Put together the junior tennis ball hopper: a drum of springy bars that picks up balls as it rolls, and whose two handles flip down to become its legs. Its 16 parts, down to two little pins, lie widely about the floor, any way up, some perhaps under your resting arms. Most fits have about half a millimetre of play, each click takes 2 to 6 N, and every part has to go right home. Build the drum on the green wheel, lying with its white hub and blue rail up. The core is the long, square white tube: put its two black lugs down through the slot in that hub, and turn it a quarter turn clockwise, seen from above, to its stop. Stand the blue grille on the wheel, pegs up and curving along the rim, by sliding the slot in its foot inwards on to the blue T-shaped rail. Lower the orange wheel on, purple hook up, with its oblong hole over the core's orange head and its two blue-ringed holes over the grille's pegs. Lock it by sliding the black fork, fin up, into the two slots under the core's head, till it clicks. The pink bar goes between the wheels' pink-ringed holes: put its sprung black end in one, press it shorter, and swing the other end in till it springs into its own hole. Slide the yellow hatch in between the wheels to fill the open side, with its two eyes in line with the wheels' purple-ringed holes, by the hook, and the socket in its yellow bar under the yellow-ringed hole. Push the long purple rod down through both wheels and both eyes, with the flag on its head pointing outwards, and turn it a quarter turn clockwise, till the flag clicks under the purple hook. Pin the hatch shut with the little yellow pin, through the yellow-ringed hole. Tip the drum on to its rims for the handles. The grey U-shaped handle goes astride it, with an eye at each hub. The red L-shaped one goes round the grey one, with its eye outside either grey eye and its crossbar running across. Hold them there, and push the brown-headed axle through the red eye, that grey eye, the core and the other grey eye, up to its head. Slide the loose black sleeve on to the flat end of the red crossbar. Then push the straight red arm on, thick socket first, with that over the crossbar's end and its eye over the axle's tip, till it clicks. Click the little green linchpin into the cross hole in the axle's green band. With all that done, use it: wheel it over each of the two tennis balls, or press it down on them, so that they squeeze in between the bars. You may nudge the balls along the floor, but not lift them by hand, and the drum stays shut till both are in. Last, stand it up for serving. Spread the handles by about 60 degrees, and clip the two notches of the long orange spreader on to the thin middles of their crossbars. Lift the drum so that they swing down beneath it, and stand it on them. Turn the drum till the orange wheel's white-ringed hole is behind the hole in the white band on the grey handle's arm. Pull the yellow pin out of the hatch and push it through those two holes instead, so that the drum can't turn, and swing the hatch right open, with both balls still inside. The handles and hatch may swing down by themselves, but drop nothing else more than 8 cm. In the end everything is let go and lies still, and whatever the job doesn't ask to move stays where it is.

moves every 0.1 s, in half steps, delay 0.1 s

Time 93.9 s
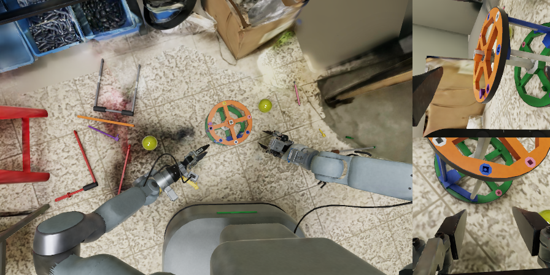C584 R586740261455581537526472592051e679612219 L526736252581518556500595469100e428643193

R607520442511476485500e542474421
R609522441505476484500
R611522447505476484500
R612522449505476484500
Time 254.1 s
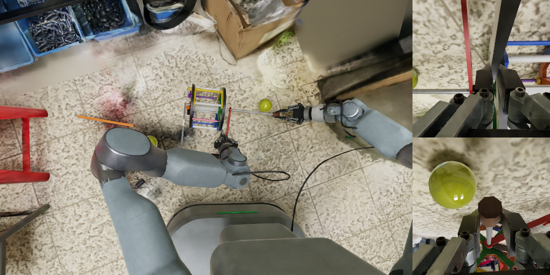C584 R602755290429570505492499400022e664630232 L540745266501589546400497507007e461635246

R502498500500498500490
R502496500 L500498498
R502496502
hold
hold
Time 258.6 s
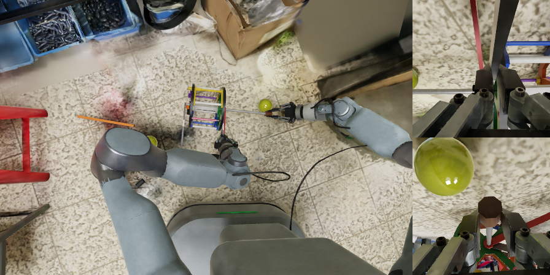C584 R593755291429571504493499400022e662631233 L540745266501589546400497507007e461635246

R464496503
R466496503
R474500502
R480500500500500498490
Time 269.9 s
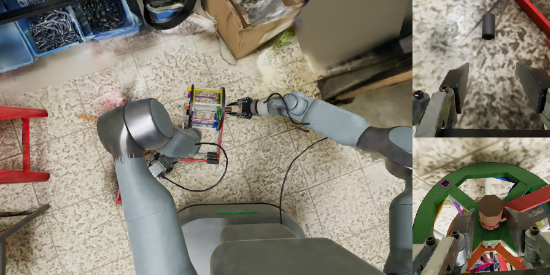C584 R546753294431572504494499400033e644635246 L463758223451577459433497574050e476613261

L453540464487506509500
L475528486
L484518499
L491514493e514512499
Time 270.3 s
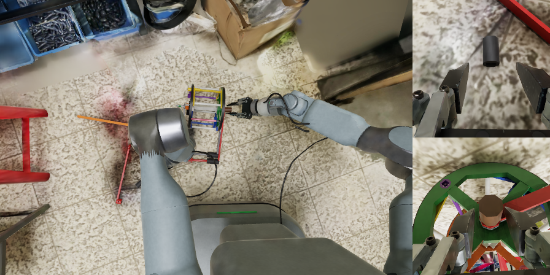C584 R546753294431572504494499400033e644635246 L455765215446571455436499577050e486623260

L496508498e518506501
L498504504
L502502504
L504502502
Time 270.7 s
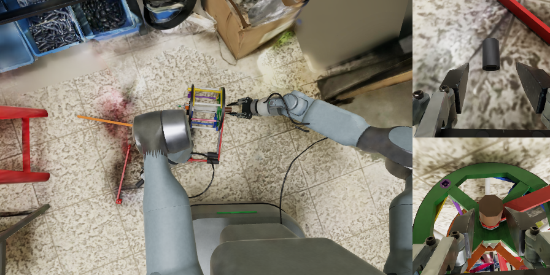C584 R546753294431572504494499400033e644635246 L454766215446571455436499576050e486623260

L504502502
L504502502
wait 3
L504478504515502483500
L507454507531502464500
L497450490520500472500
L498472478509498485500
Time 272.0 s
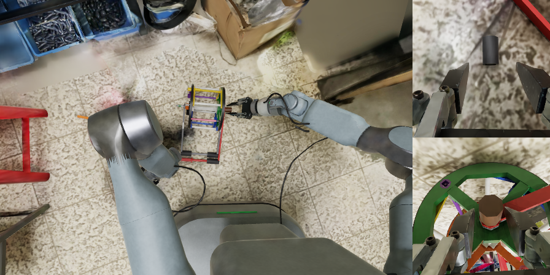C584 R546753294431572504494499400033e644635246 L453763214461587469436499577050e471610260

L496510500
hold
hold
hold
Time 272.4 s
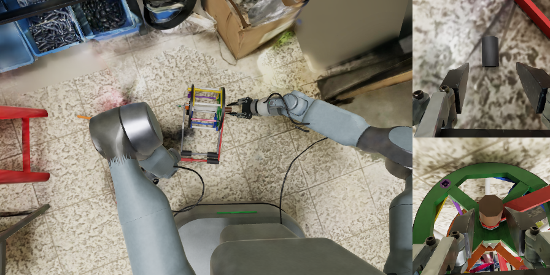C584 R546753294431572504494499400033e644635246 L453764214461587469436499577050e471613259

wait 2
L493518493500500500485
L487532487500500500485
L483532485500500500489
L487526491
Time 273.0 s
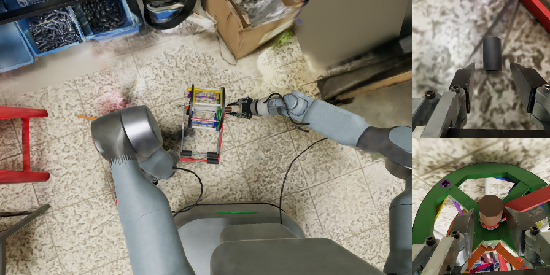C584 R546753294431572504494499400033e644635246 L451769212462587470436499577037e470616258

L488516495
L490514495
L490512495
L491512493
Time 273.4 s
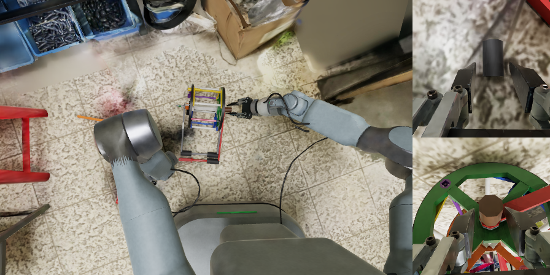C584 R546753294431572504494499400033e644635246 L450772211462587470436499577035e470619257

L491512493
L491512493
L490512495e489512491
L492506497500500502465e489508493
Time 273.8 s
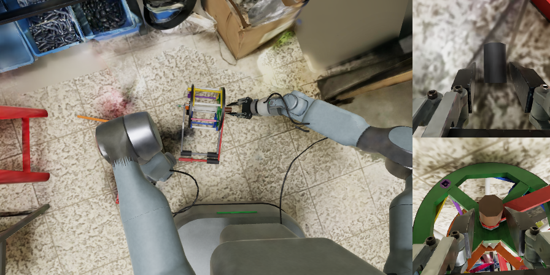C584 R546753294431572504494499400033e644635246 L449775210462587470436499577035e470622256

L498502500500498502465
L502500502500500500477
L500500500500500500479
L500500500500500500479
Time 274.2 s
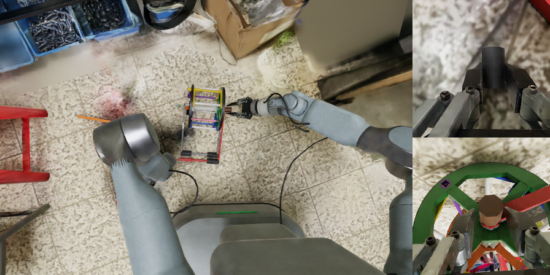C584 R546753294431572504494499400033e644635246 L448775210461587469436499577022e468622255

L500500500500500500479
R510488499 L500488500
R522478498 L500476500
R530470498 L498466502
R530468496 L496464500
R515446485496500500494 L504468504500488500490
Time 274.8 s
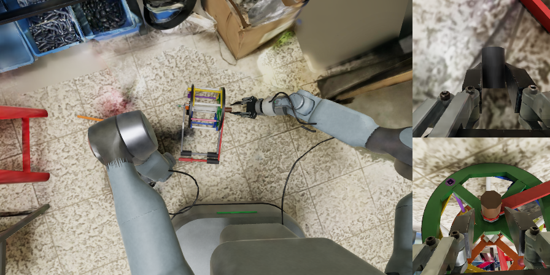C584 R551749294431572504494499400033e649631245 L448771210462587469436499577022e467618256

R506428476494500498494 L511472507500476498490
R479404462490498499500 L520484520502460496490
R464390453488498497500 L526492524502446496490
R449396440486496497500e515436513 L525496532502444498490
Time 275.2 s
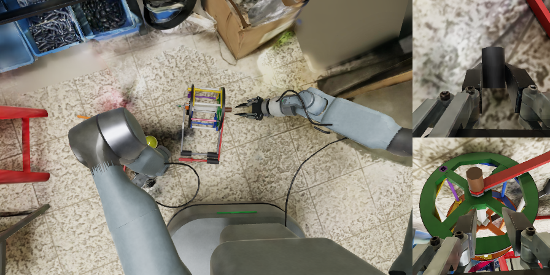C584 R552735289434575500493493400029e656622244 L452766210471588461420500560022e461612255

R444410429484496495500e503444518 L525498534502444496490
R447446411481494490500 L527498532504444496490
R442466403479494492500 L524496532504442498490
R442492401477496492500 L530496530502442496490
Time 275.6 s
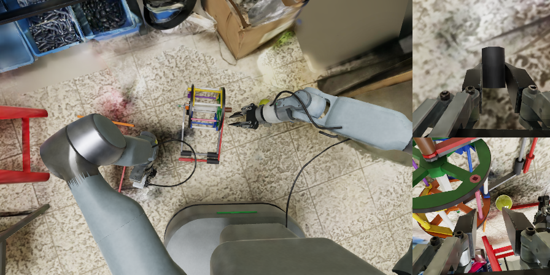C584 R542720275438578489493481402028e656613247 L458766215492589454402502521022e452609250

R443510405479496492500 L526498530502444496490e470494479
R451544412481494492500 L526498528502444496490e472496480
R460568419483494493500e440534527 L524496526502444496490
R475592438487498493500e438538521 L524496524502444496490
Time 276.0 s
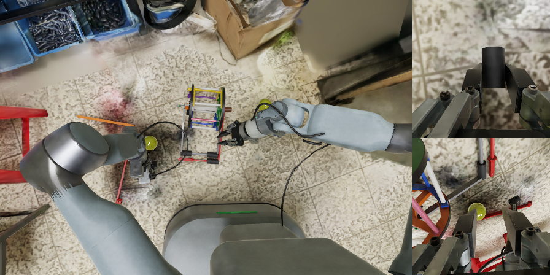C584 R531724256443579475495467406028e647618251 L465765221514589457403505478022e445608245

R484604453491498493500 L526496522500444496490
R489616461491500493500 L526496522500444496490
R489622465490500495500 L526498522502444496490
R489618467492500495500 L526498520500444496490
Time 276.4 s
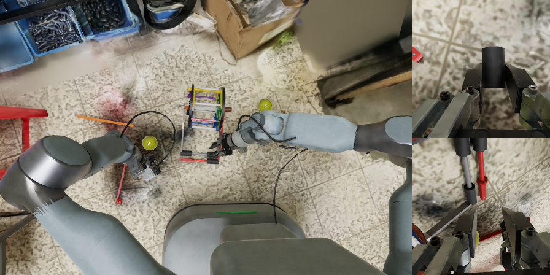C584 R526745246447579468496460408028e635629253 L470764226534589469421508439022e437608238

R488612469494500496500 L531496517500444496490
R489572481 L528496520500444496490e458504444
R493538491 L533494517500444494490e457508440
R492516499 L533496519500444494490
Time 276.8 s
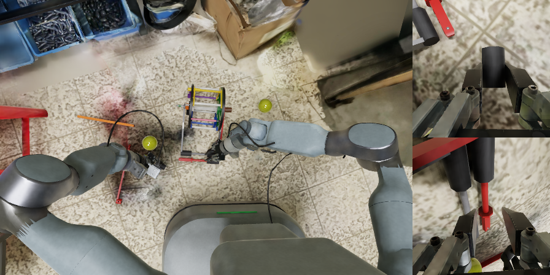C584 R523763240449578465495457410028e625641251 L476764231545588487454510412022e429609229

R491512493 L537494517500444494490
R496508496 L533494513500456496490
L534494505500466496490
L534496505500482496490e491510481
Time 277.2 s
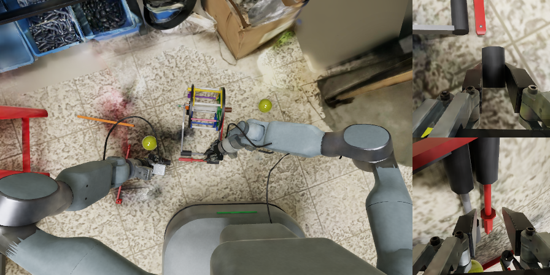C584 R522765240449579465495457410028e623642250 L481763236549587506490512401022e424610221

L529498494e497508490
L522500498
Re507514489 L520500498
Re507512489 L514498497
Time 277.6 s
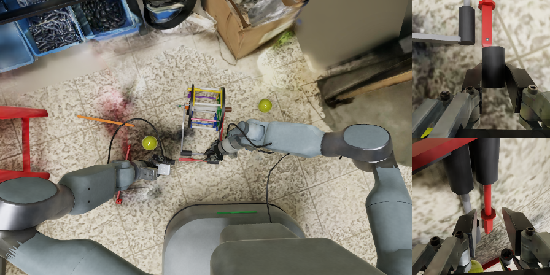C584 R522766240449579466496458409028e623642250 L486763235550586508495512401022e424611219

L508498499
L504500500
hold
hold
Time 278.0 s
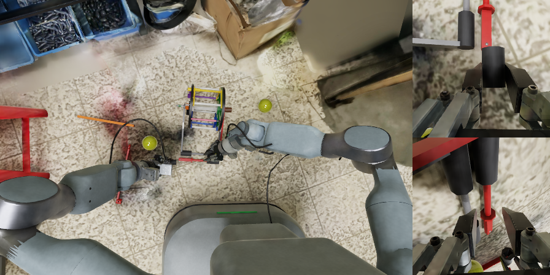C584 R522766240448578465495457410028e623644249 L487763235550586508495512401022e424611219

R485520493498500498494
R471542484498500498494
R468544477500500500495
R477540484
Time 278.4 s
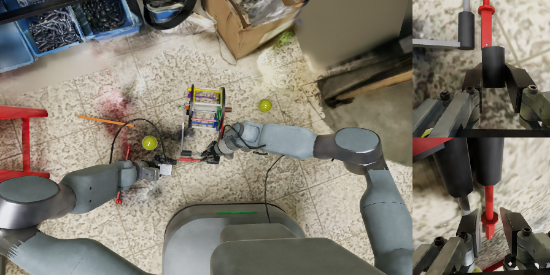C584 R518770238449578465495456410023e619647247 L487763235550586508495512401022e424611220

R491526493500500498477
R494510496500500500478
R500502500500500500488e505510490
R500502500500500500491e507510491
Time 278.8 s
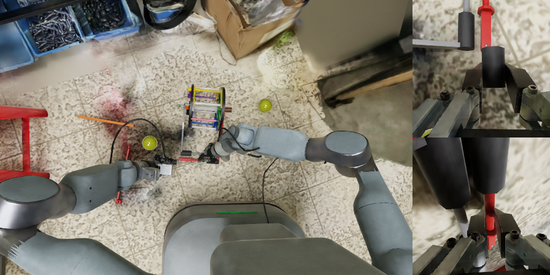C584 R516774236449579465495457410010e616650246 L487763235550586508495512401022e424611220

R501476492488500501491
R501452484478498502491
R501440488474500502491
R499438492474500502491
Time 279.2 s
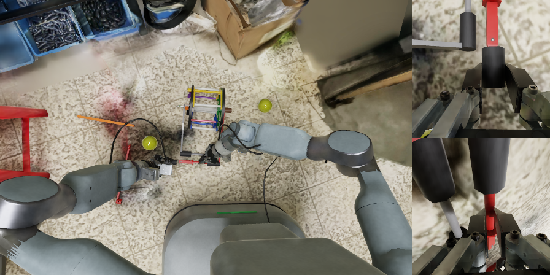C584 R516768233449574456496447416010e616649246 L487763235550586508495512401022e424611220

R498464498486500501491
R498490506
hold
hold
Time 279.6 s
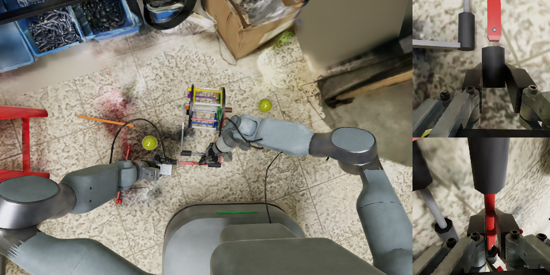C584 R516762233449569450496439421010e617647248 L487763235550586508495512401022e424611220

hold
hold
hold
hold
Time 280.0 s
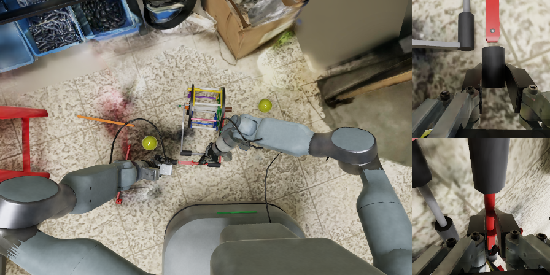C584 R516762233448569450496439421010e617647248 L487763235550586508495512401022e424611220

hold
hold
L500502500
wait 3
L502500500
L504500500
L504500500
L504500498
L504500498
L506500498
L506500498
L506500498
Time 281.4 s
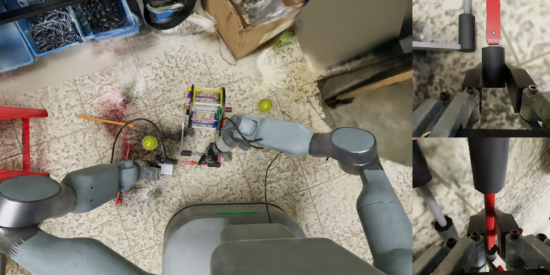C584 R516762233448569450496439421010e617647248 L488763236550586508495512401022e424612220

L508500499
L510500499
L510500497
L510500497
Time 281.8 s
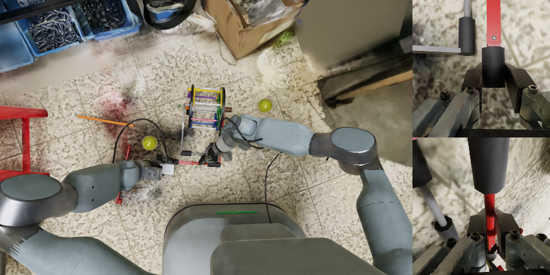C584 R516762233448569450496439421010e617647248 L490763236550586508495512401022e425612221

L510500497
L510498499
L510500499
L506500498
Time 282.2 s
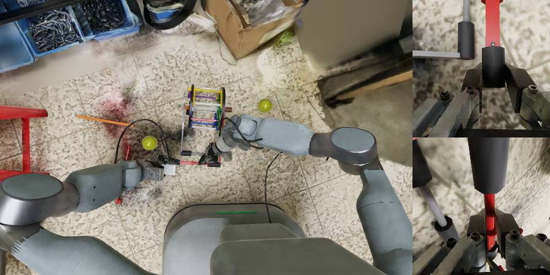C584 R516762233448569450496439421010e617647248 L491763235550586508495512401022e425612221

hold
hold
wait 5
L512500499
L526500498498500500490
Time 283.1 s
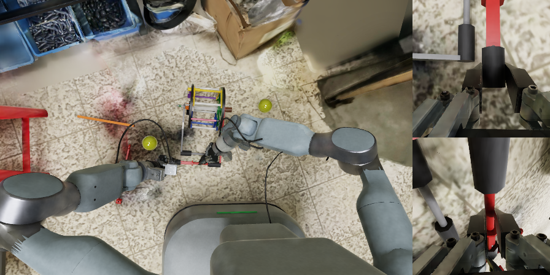C584 R516762233449570450496439421010e617647248 L492763235550586508495512401022e425613221

L536500497
L538498497498502498490
L532498499
L528498498498500498490
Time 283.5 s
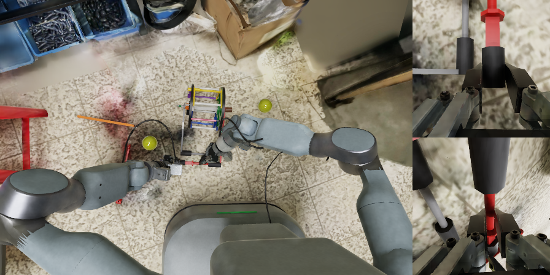C584 R516762233449570450496439421010e617647248 L497763235550586507495511401022e427614223

L526498498
L518498499
L516498499
L518500499
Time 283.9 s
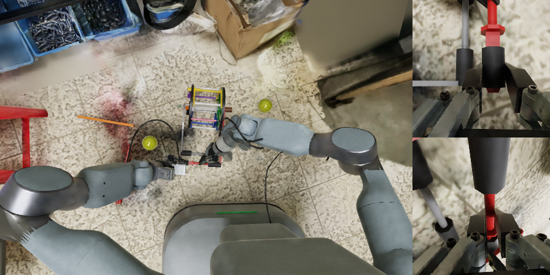C584 R516762233449570450496439421010e617647248 L501763235550586506495510401022e428615224

L520500500e500510496
L518500499498500498490e500508496
L510500499
hold
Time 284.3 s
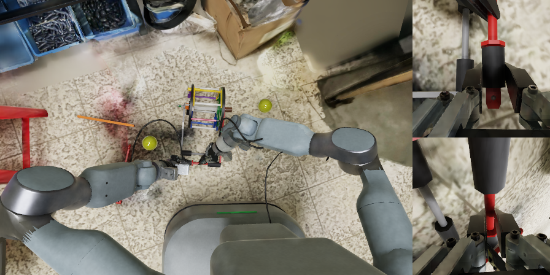C584 R516762233448569450496439421010e617647248 L504763234551586506495510401022e428616224

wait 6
L500500500500500500514
L500500500500500500513
L500500500500500500511
hold
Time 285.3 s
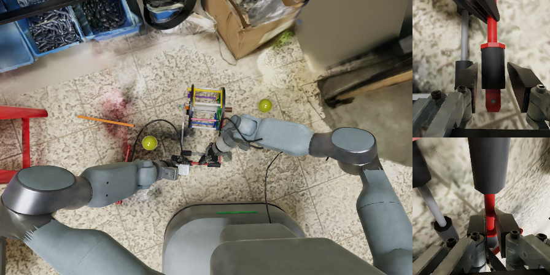C584 R516762233448569450496439421010e617647248 L505763234551586506495510401034e428616224

hold
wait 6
L488480499
L476462496
L468452495
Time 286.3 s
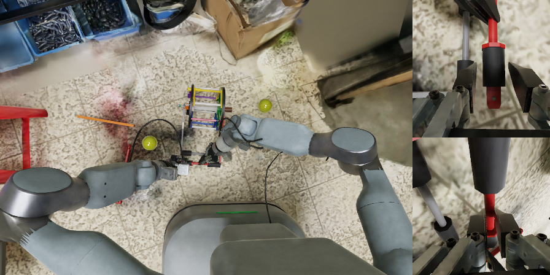C584 R516762233448569450496439421010e617647248 L503760234551586506495510401034e426614223

L470448494
L458456493498490502517
L447468490496480504517
L427488482489464509511e467478417
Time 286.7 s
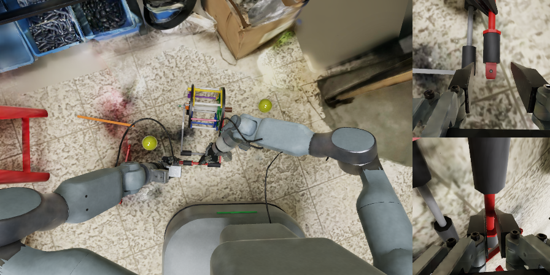C584 R516762233448569450496439421010e617647248 L495751233550586508500509400043e420605213

L415504479485450513500e471486415
L414508477485444515500
L414508477485446515500
L414508477483448515500
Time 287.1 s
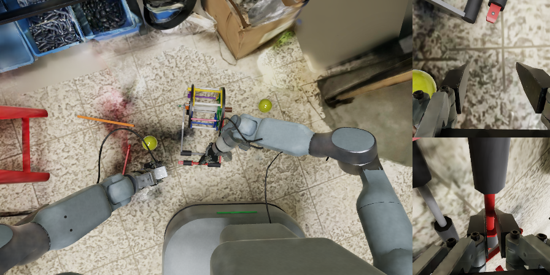C584 R516762233448569450496439421010e617647248 L477752229537592514536500407050e414602198

L409510479483446515500
L411510481485446515500
L407510478485448517500
L407510478483448517500
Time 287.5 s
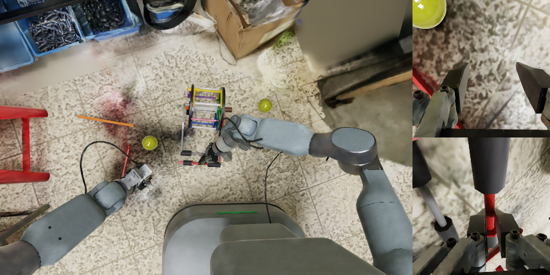C584 R516762233448569450496439421010e617647248 L458754225521597514570495429050e413599190

L407510480483446515500
L405510480483448515500e498500480
L401510478481448515500e499502484
L419514483485458511500
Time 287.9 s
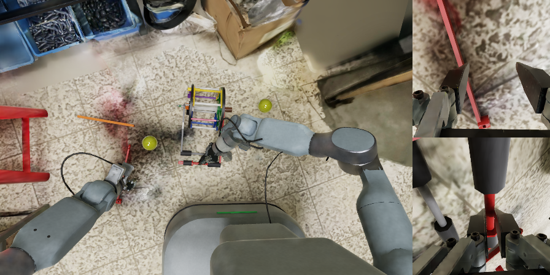C584 R516762233448569450496439421010e617647248 L440756220507600505593496463050e412599186

L437518491489470509500
L468524493494486505500
L488526501
L498524498
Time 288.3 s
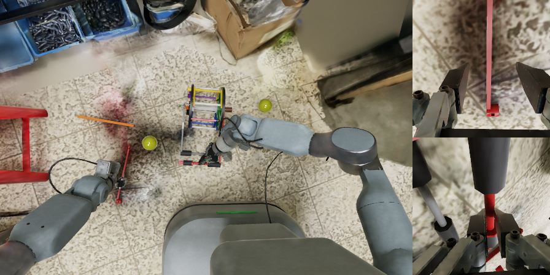C584 R516762233448569450496439421010e617647248 L430760219501600500598499481050e413600188

L495522494
L496512494
L496504494
L498502494
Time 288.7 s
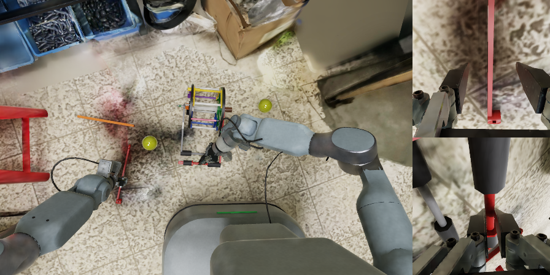C584 R516762233448569450496439421010e617647248 L430763219501600499598499481050e413603192

L498502496
L498502496
L500502496
hold
hold
